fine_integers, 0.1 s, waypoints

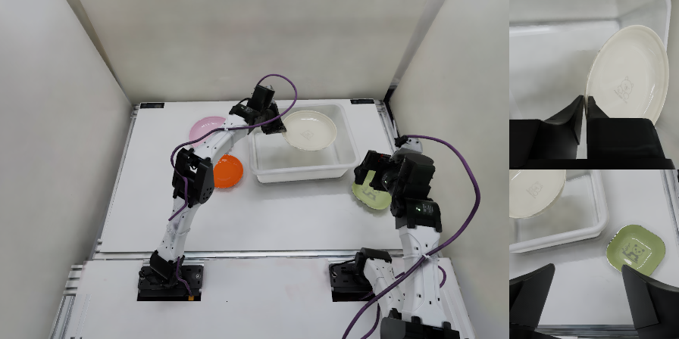R 248 -315 246, 86 1 -50, -9 -98 -18, 87. L 488 -71 159, 52 -52 -68, -6 -81 58, 6. Camera -178 31 967, 52 0 -85, -1 -100 -1
24779,-31472,24574,-26198,2624,-15028,8700,48791,-7073,15856,24244,1468,7026,557

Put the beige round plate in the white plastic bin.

24787,-31472,24585,-26194,2621,-15034,8700,50202,-7443,9498,24644,1431,7685,0
